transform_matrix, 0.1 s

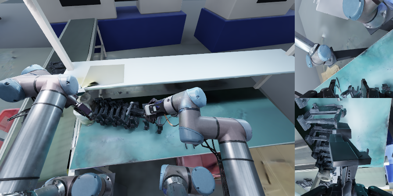R 299 -3 383, 27 66 -70, -96 21 -17, 17. L 272 256 401, -32 -63 -71, 41 58 -70, 49. Camera -49 -9 926, 64 -3 -77, -5 -100 0
right matrix: -0.035 -0.963 0.266 0.299 -0.723 0.208 0.659 -0.003 -0.690 -0.169 -0.704 0.383; gripper: 0.017
left matrix: -0.854 0.412 -0.319 0.272 0.516 0.584 -0.627 0.256 -0.072 -0.700 -0.711 0.401; gripper: 0.049

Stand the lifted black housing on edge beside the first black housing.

right matrix: -0.397 -0.822 0.407 0.325 -0.639 0.566 0.521 -0.064 -0.659 -0.054 -0.750 0.375; gripper: 0.000
left matrix: -0.957 0.045 -0.285 0.290 0.217 0.765 -0.606 0.257 0.191 -0.642 -0.742 0.390
